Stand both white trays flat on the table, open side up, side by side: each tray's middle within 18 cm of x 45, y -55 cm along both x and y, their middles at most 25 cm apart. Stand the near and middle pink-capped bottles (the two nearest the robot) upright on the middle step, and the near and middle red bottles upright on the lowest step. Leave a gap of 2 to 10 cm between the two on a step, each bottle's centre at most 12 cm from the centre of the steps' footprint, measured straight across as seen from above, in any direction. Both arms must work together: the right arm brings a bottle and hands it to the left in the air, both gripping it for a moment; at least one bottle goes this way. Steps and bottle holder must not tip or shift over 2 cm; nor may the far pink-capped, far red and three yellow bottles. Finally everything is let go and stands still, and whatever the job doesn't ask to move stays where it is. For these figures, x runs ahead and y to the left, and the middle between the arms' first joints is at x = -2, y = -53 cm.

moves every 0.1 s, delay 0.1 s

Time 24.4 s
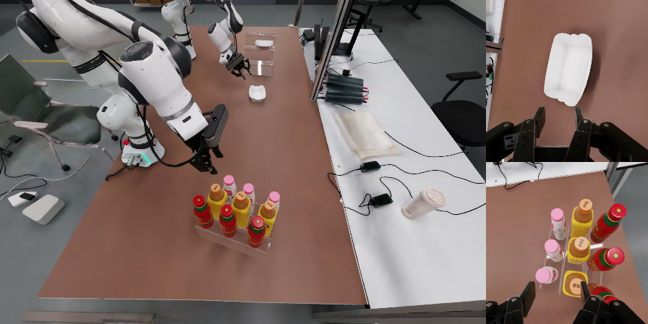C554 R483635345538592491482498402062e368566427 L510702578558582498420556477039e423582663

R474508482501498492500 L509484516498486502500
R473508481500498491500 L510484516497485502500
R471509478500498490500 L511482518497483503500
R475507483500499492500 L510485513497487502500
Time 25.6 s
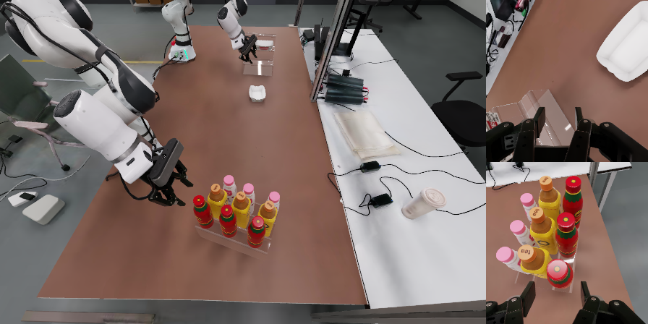C554 R462644325549587491482500402062e360568425 L520685600550583523439553441039e419577669

R504495507500499496500 L518482513496483503500
R504495507500499496500 L521479515496482502500
R504495507500499496500 L522477519495479502500
R504495507500499496500 L519482514496482502500
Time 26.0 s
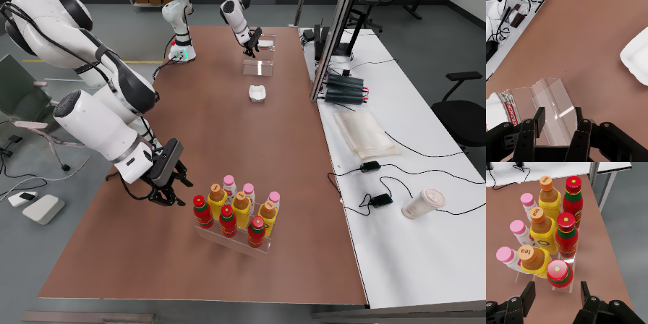C554 R462644325549587491482500402062e360568426 L524679608544584531451551430039e420577670

R503495506500499496500 L522483518496482502500
R501496505500499497500 L523484522496480503500
R500497503 L521489518496483503500
R500499502 L523494522495483502500
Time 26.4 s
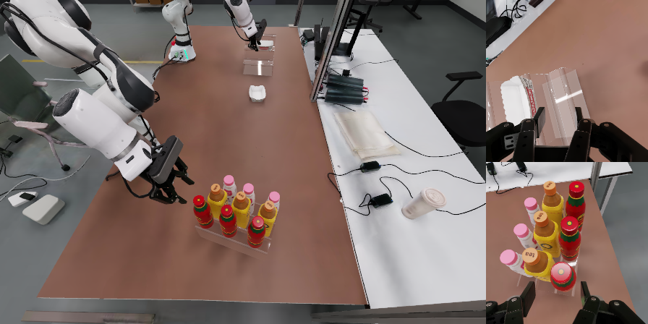C554 R463643326552585491483500401062e359568426 L527672617537585538465550421039e420577671

L523500523495483502500
L522505525496483502500
L520506517496487502500
L519510512496490502500
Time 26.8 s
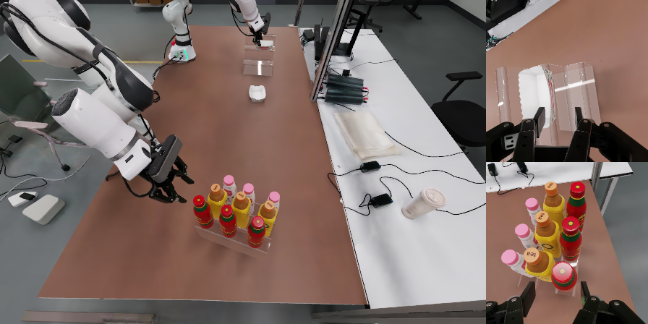C554 R463643327552585491483500401062e358568426 L531669627530586542478549416039e422577672

L517512507496492502500
L515513506497493502500
L515513504497494502500
L514512502497495502500
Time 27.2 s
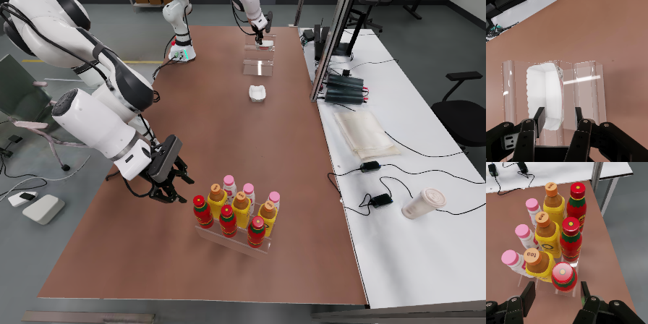C554 R463643327552585491483500401062e358568426 L533670633527586544484549414039e423578673

L514511500496496502500
L514510500496496502500
L514510500496496501500
L514510500497496501500
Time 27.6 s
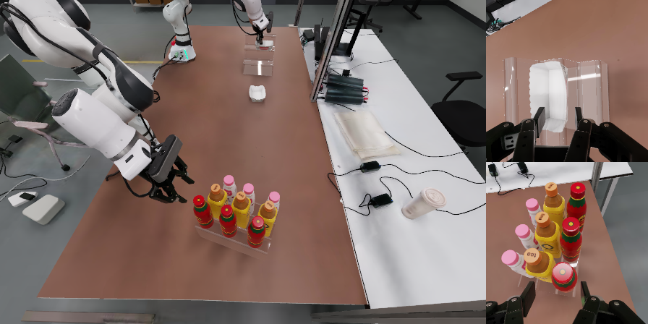C554 R463643327552585491483500401062e358568426 L534671636525586544487548413039e424578674

L513510498497497501500
L512510495497498501500
L511510493497498501500
L511509492497498501500
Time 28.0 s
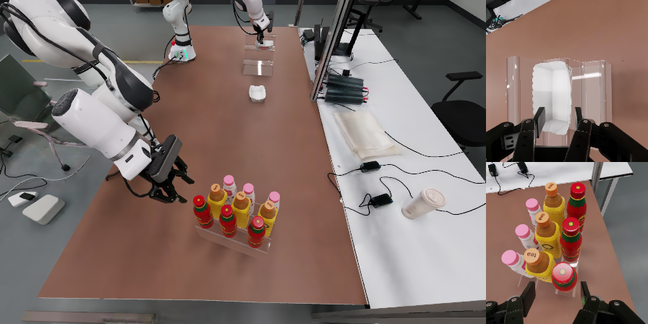C554 R463643327552585491483500401062e358568426 L534672638524586545489548413039e424578674

L511508492497499501500
L511508491497499501500
L511508491497499501500
L511508492497499501500
L511508492497499501500
L511508492497499501500
L511508491497499501500
L511508491497499501500
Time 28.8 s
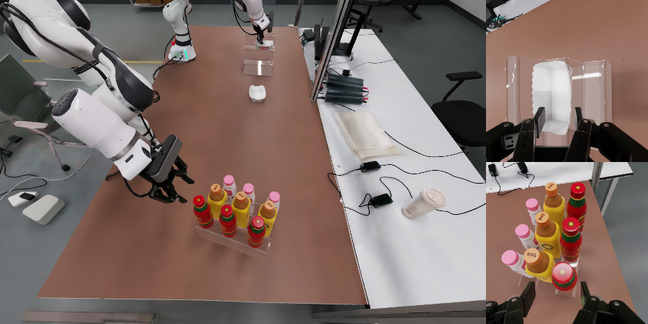C554 R463643327552585491483500401062e358568426 L534672638524586545489548413039e424578674

L511507492497499501500
L511505492497499501500
L511504492
L510504492
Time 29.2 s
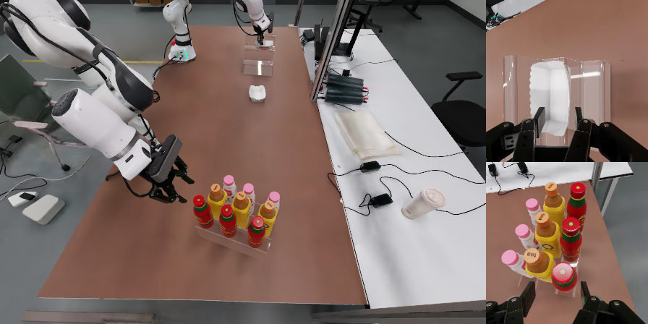C554 R463643327552585491483500401062e358568426 L534673638523587544489547413039e425579674

L510504493
L509504493
L509504493
L509504493
L510504493
L510504493
L509504494
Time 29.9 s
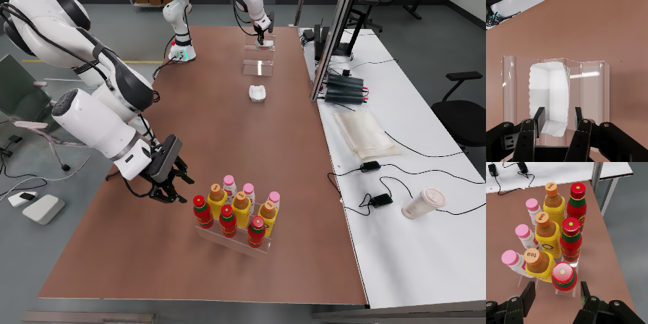C554 R463643327552585491483500401062e358568426 L535673638522587544490547412039e425579674

L507503494
L506503495
L506502495
L506502495
L506502495
L506502495
L506502495
L506502496
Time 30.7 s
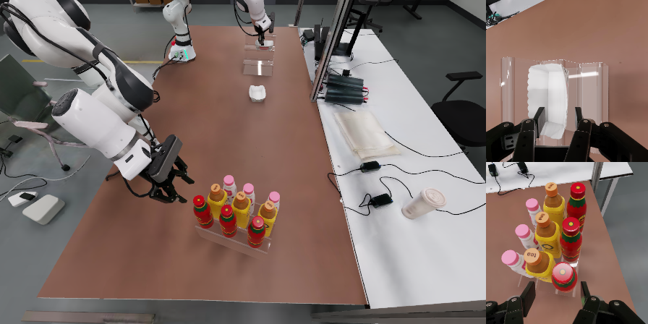C554 R463643327552585491483500401062e358568426 L536673637522587543490546412039e426580674

L505502497
L503501498
L501500498
hold
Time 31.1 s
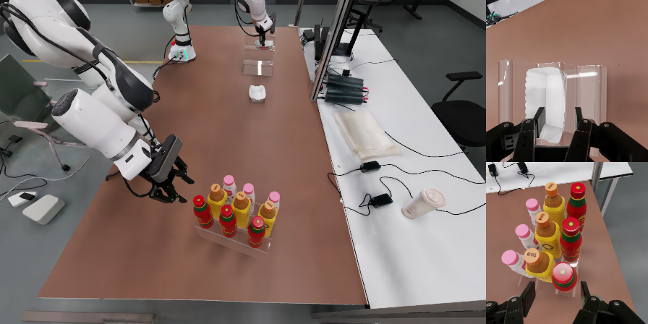C554 R463643327552585491483500401062e358568426 L537674637522588543491545411039e427581673

L499498499
hold
L499499501
L499500502
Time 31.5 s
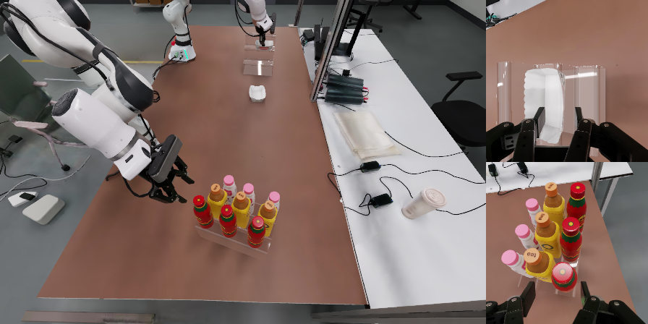C554 R463643327552585491483500401062e358568426 L537674636522588542490545411039e427581673

L499500502
L499500502
L498500502
L498500501
R505508498 L501512506
R510516496 L503523510
R510516496 L503523510
R513519494 L503527512500499500500
R514519494 L502526511
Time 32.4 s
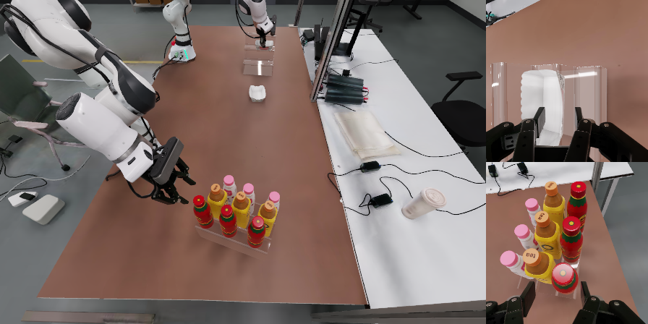C554 R464646327553584491483501401062e359568426 L539678638521588542490545411039e429582672

R515518493 L502523511
R514516494 L501520510
R512515493 L500513508
R511513493 L499507507
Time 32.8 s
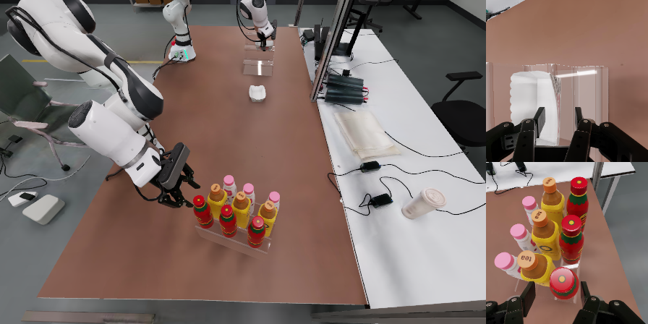C554 R467650326553585491483501402062e363567424 L540685640520588542489545411039e431584672

R510511493 L498503505
R510510494 L498501505
R510510494 L498501505
R510510494 L498501505
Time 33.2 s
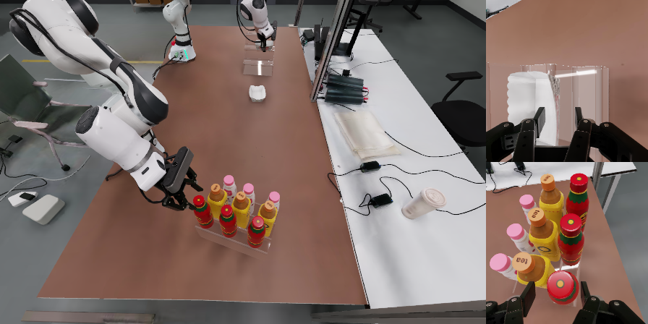C554 R469653326553585491483501402062e366567423 L540686640520588542489545411039e431584672

R509509494 L498501505
R508506494 L498500505
R506504495 L498499504
R506502495 L498497503
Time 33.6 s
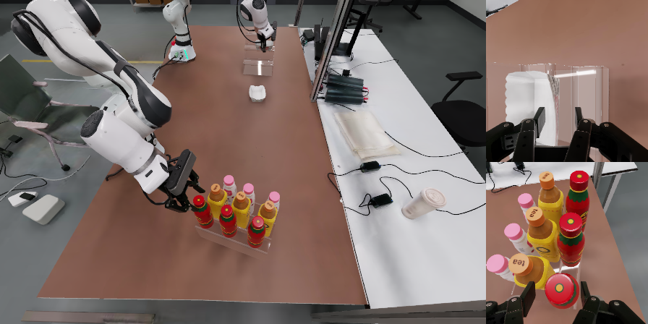C554 R470655325553585491483501402062e368567423 L540687640520589542490544411039e432584672

R505501495 L498495502
R505500495 L498495502
R505500495 L498494502
R505500496 L498494502
R506500496 L498494502
R506500496 L498494502
R506500496 L498494502
R505500496 L498495501
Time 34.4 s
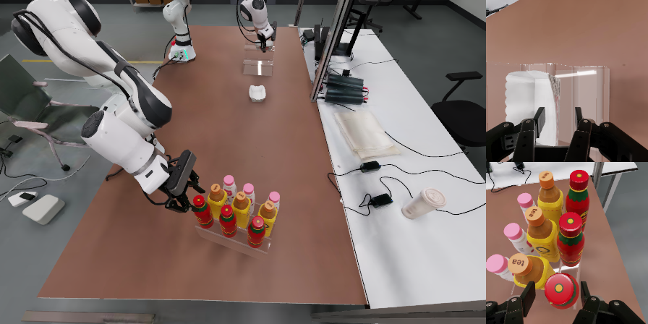C554 R470656325552585491483501402062e368567422 L540687641520588542490545411039e431584672

R505500495 L498497501
R505500495 L498498501
R504500495
R504500495
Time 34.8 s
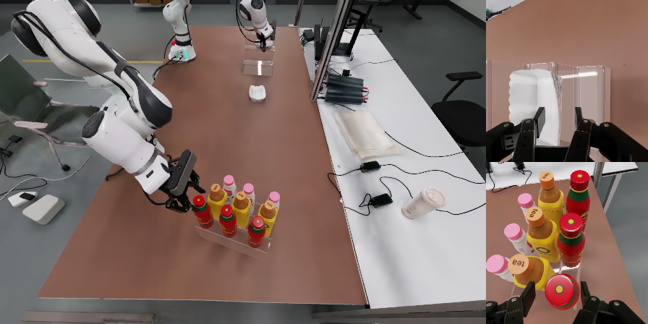C554 R470656325553585492483501401062e368567422 L539686641521588543490545411039e431583673

R504500495
R504500495
R504500495499500501460 L500500500500499500460
R504500496499500501460 L501500500500499500460
R503500497500500501460 L501500500500500500460
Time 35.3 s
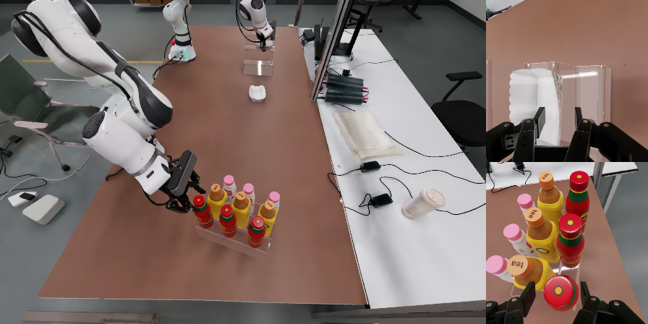C554 R470656325553585491483501401062e368567422 L539686641521588543491545411039e431583673

R501500498500500501460 L500500500500500500476
R500500498500500500463 L500500500500500500491
R500500498500500500464
R500500498500500500464
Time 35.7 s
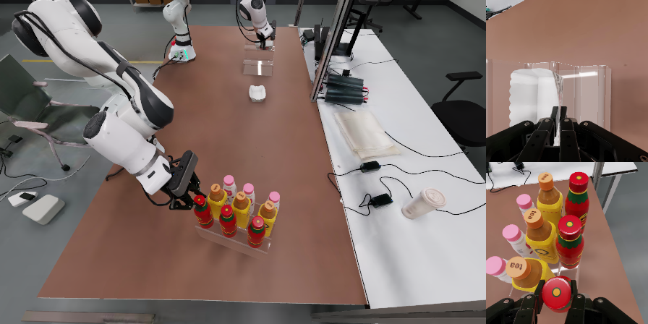C554 R471656325552585491483500401036e369567422 L539686641521588543491545411002e431583673

hold
hold
hold
hold
hold
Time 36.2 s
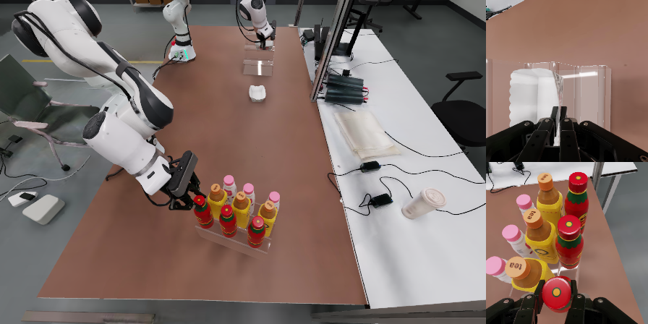C554 R471656324553585491483500401036e369567422 L539686641521588543491545411002e431583673

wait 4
R499489497 L499487487
R497479493 L498474475
R496468492 L496467463
R494459492 L496465456
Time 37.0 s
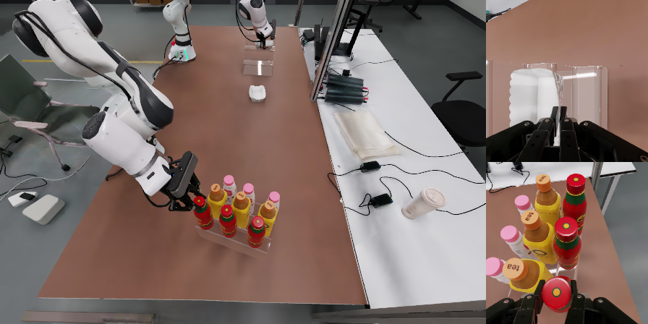C554 R471654323553585491483500401036e370567421 L539683638522588542491545411002e430583673

R493459494 L496472458
R489454497 L498485470
R486450500 L501497482500498502497
R485448503 L503505492500498503497
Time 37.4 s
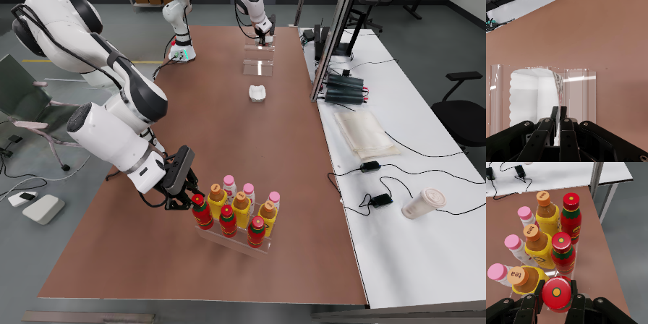C554 R472645320553584492485500401036e369567421 L537673628525587542491546412002e428582670

R484443507 L504508495500498503497
R483440510 L504508496500498503497
R482439512 L504507496500498503497
R481438513 L504506495500498503497
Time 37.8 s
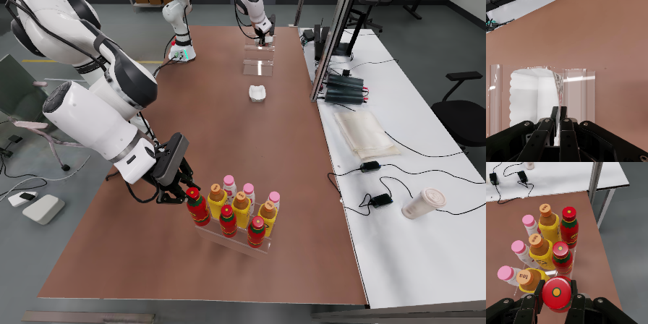C554 R471631319553584492485500401036e367567422 L537673627525587542490546412002e428583670

R482441514 L504505495500498503497
R482446514500503502490 L504505495500498503497
R483456512500503502490 L504505495500498503497
R484463512500503502490 L504505495500498503497
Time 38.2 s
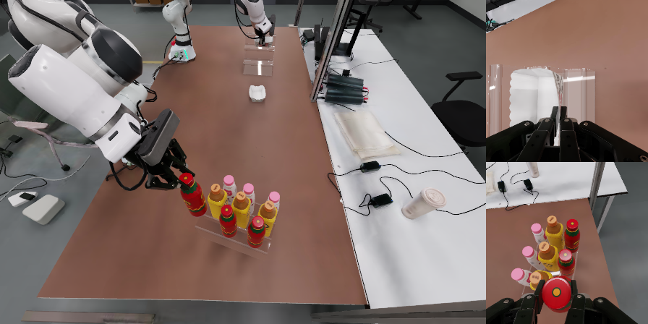C554 R469618321554584493486501401036e365567423 L537673627525587542490546412002e428583670

R485468511500503502490 L504505495500498503497
R485472511499504502490 L505505494499498503497
R485474511499504502490 L505502493
R485477510499504502490 L504498493
